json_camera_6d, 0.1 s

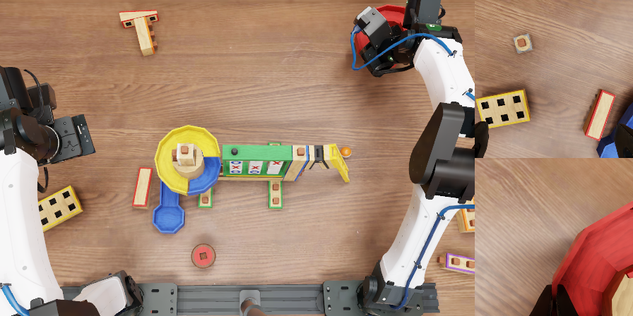R 299 -245 941, -26 -16 95, 74 -67 9, 3. L -317 -22 726, -10 1 99, 95 -30 10, 85. Camera 910, 2 -31 -95
{"right": {"position": [0.299, -0.245, 0.941], "rotation": [-0.619, -0.727, -0.297, 0.739, -0.667, 0.092], "gripper": 0.003}, "left": {"position": [-0.317, -0.022, 0.726], "rotation": [-0.295, -0.955, -0.020, 0.950, -0.296, 0.103], "gripper": 0.085}}

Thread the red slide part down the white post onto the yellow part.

{"right": {"position": [0.263, -0.216, 0.942], "rotation": [-0.666, -0.681, -0.305, 0.673, -0.725, 0.149], "gripper": 0.000}, "left": {"position": [-0.317, -0.022, 0.726], "rotation": [-0.295, -0.955, -0.021, 0.950, -0.295, 0.103], "gripper": 0.085}}
